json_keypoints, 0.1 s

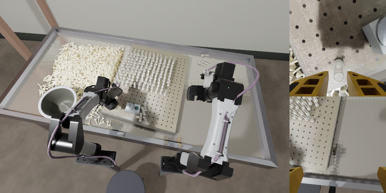R 272 -272 351, 45 0 -89, 1 -100 1, 94. L 304 183 123, 29 -19 -94, -56 -83 -1, 21. Camera -103 -25 958, 49 2 -87, 8 -100 2
{"right": {"points": [218.3, -271.6, 458.1, 271.3, -215.0, 350.3, 272.4, -329.0, 351.2]}, "left": {"points": [268.2, 205.2, 235.6, 291.9, 165.5, 123.0, 315.2, 199.8, 123.4]}}

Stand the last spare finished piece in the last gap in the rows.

{"right": {"points": [218.1, -271.6, 458.1, 271.4, -214.9, 350.4, 272.4, -328.9, 351.2]}, "left": {"points": [269.1, 204.5, 231.9, 291.7, 164.2, 119.1, 315.5, 199.2, 119.3]}}
